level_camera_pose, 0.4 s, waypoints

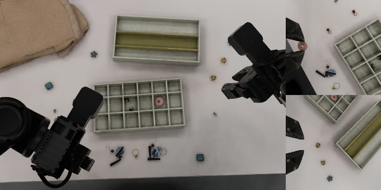R 215 868 266, -23 94 25, 74 0 68, 25. L -151 889 86, 0 100 2, 89 1 -47, 21. Camera 943, 0 97 26, 100 0 0
R554717317477594525574500568025 L462722272500600502589501453021

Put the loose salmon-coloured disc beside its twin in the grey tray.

L494718294517596524584499445014
